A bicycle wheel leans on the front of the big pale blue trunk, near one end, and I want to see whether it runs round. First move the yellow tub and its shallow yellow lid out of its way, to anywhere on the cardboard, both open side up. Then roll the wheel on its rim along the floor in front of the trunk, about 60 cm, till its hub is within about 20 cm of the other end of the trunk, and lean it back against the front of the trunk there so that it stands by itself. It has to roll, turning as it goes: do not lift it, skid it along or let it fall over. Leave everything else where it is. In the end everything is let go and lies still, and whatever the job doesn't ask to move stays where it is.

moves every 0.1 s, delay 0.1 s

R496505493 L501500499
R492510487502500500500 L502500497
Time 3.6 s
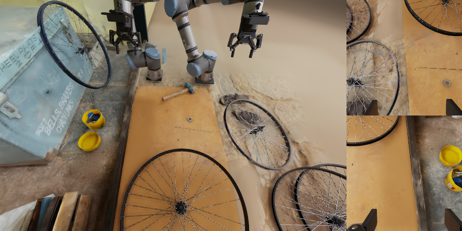C554 R445602413497589454400498504088 L590598408499588453400501504088

R483522473504500500500 L504500493
R476531462506500500500 L506500489
R468541450508500499500 L509499484
R463547442509500499500 L512499481
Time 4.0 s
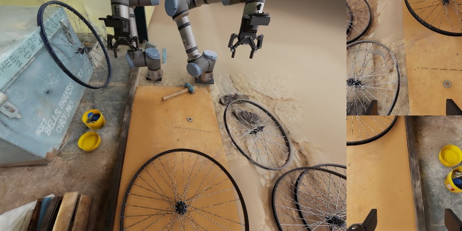C554 R441607406497590457400498504088 L591598407499588453400501504088

R459551436510500499492 L514499476
R457554433511501499492 L516499473
R456555432512501499483 L518499469
R455556431513501499483 L520499466
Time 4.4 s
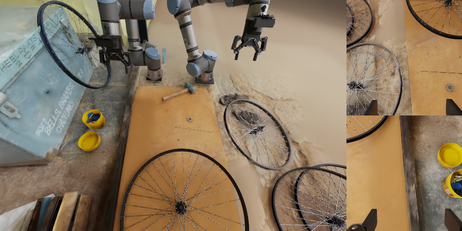C554 R432620391497594465400498504082 L594598401499588453400501504088

R455557431513500498481 L521499464
R455557431513500498483 L522499462
R455557430513500498482 L523499461
R455557430514500499484 L524499460
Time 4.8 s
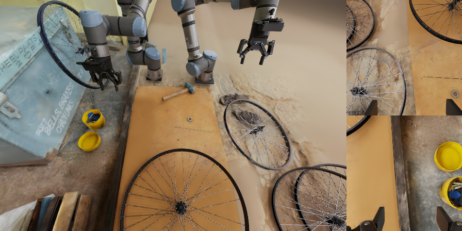C554 R422633374498597476400499504065 L599598392499588453400501504088

R455559432514501499482 L524500460
R455560433514501499484 L524500460
R456564437513501499482 L523500460
R456567440512500499484 L523499461
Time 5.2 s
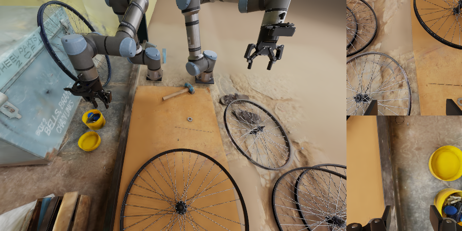C554 R411647358499599487400499505048 L605598383499588453400501504088

R458573446511500499485 L522499463
R459577451511500499486 L521499464
R461582461509500499492 L519499467
R464586469507500499494 L518499470
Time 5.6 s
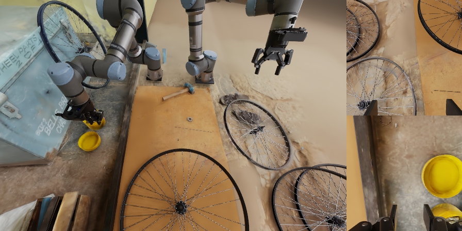C554 R401664344500600496400500505034 L610598374499588453400501504088

R469581480504500499500 L515499474
R475575487 L513499477
R481562494 L510500482
R485551497 L508500486
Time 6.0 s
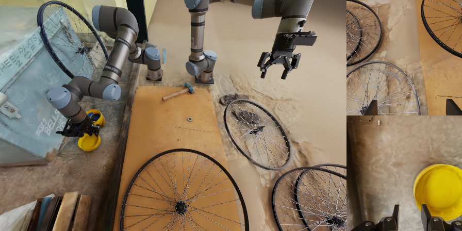C554 R394683339500600500400500505033 L614598368499588453400501504088

R490536500 L505500491
R494523500 L503499494
R496513501 L502499497
R498507501 L501499498
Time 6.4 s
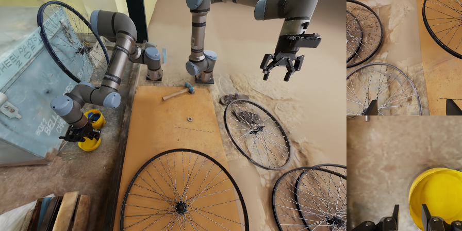C554 R392691339500600500400500505033 L615598366499588453400501504088

R499504501
R499503501
R499502501
hold
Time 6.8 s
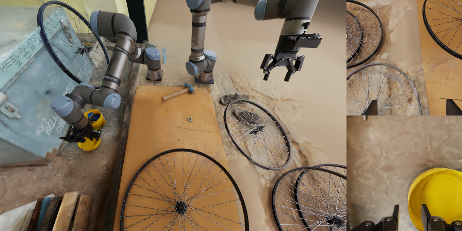C554 R392691339500600500400500505033 L615598366499588453400501504088

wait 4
R501508501
R502517502
R502524502
R502530502
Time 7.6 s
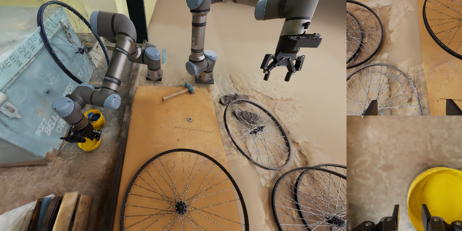C554 R392694340501600500400501505033 L615598366499588453400501504088

R501530502
R501529501
R501521500500500500468
R501514500500500500468
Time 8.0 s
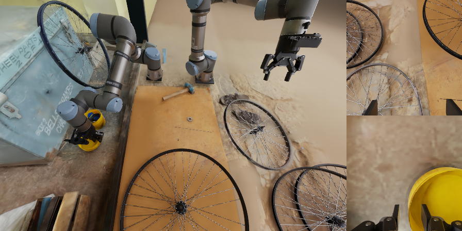C554 R392701340501600500400501505033 L615598366499588453400501504088

R501508500500500500468
R501505500
R501503500500500500481
R501501499
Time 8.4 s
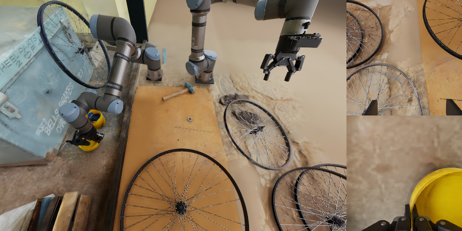C554 R392703340501600500400501505003 L615598366499588453400501504088

R501493500
R501486500
R501472500
R501458500
R500451498
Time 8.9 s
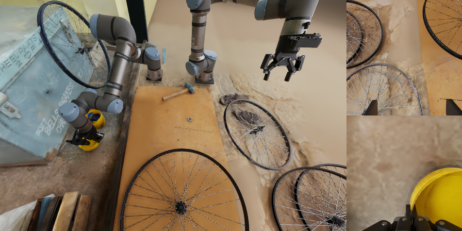C554 R392700341501600501400501505003 L615598366499588453400501504088

R500451498
R500462498
R500473498
R500483499
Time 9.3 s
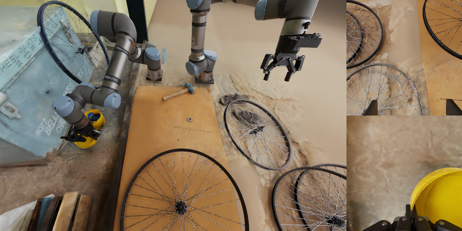C554 R392690341501600500400501505003 L615598366499588453400501504088

R500489499
R500493499
R500497499
hold
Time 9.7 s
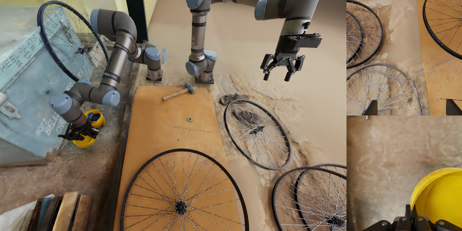C554 R392687340501600500400501505003 L615598366499588453400501504088

hold
R500503500
R500503500
R500503500
R500503501
R500503501
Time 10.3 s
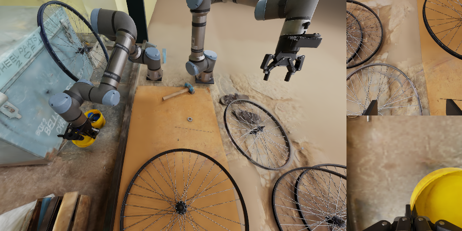C554 R392687340500600499400500505003 L615598366499588453400501504088

R500503501
R500502501
hold
hold
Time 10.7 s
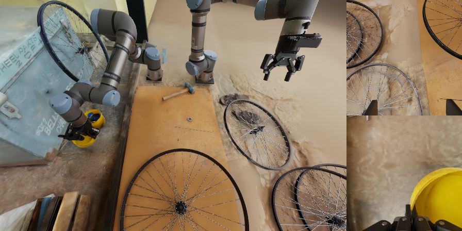C554 R392688340501600500400501505003 L615598366499588453400501504088

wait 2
R504489501
R509479501
R530473503
R549469504
R568473507
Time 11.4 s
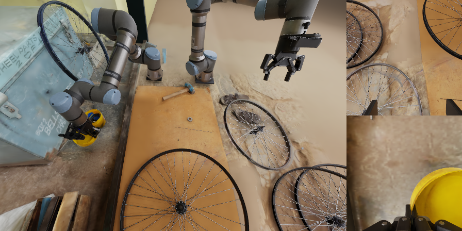C554 R396684341501600500400501505003 L615598366499588453400501504088

R582479510
R590485511
R594489511
R596492511
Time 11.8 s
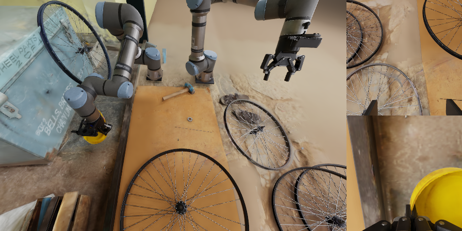C554 R416680343501600501400501505003 L615598366499588453400501504088

R597493512
R598494512
R598494512
R598498512
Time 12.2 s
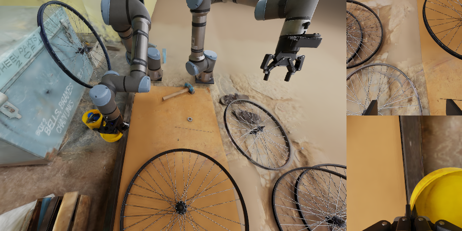C554 R439679346500600501400500505003 L615598366499588453400501504088

R597502512
R593516511
R588528511
R569541508
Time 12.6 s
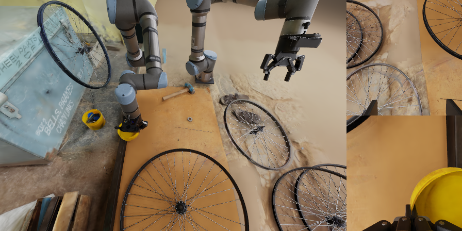C554 R462681349500600500400500505003 L615598366499588453400501504088

R551550506
R532550504
R518544503
R510535502
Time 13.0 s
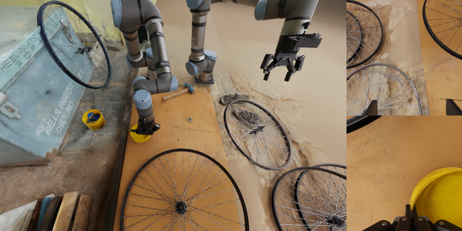C554 R474692351500600500400500505003 L615598366499588453400501504088

R505528501
R503519500
R501512500
R501507499500500500529
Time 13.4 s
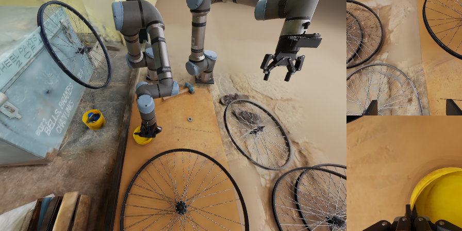C554 R475699351500600500400500505003 L615598366499588453400501504088

R501504499500500500529
R501502500500500500529
R500502500500500500529
R500500500500500500518
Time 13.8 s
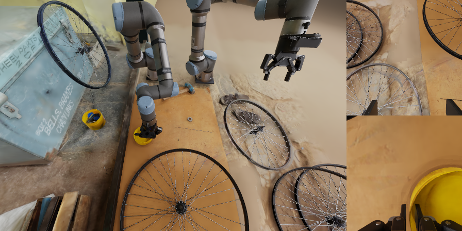C554 R475700351500600500400500505030 L615598366499588453400501504088

hold
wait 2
R500490500
R500481500
R500461500
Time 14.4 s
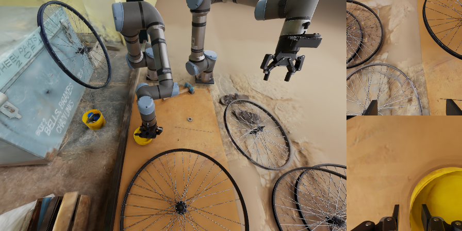C554 R475699351500600501400500505033 L615598366499588453400501504088

R499443499
R492428501
R484417504
R467418509
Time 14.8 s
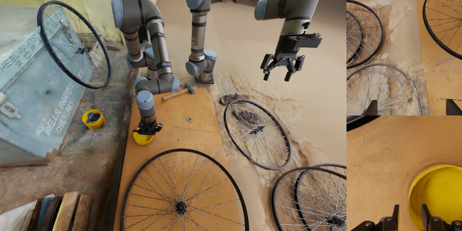C554 R475686351500600501400500505033 L615598366499588453400501504088

R452422514
R435436520
R423450524
R415466527
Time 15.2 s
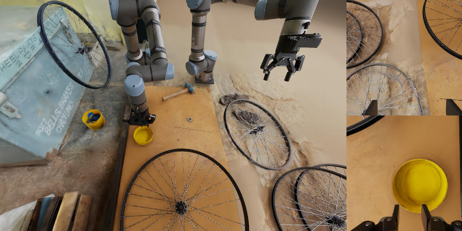C554 R462669355500600501400500505033 L615598366499588453400501504088

R410478528
R407489530
R405494531
R405498531
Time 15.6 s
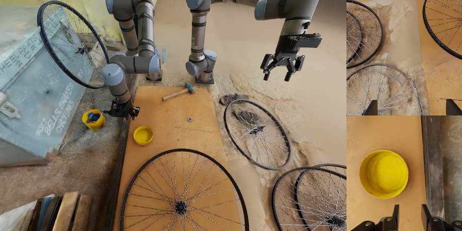C554 R441664361500600500400500505033 L615598366499588453400501504088

R405500531
R405504531
R405507531
R407514529
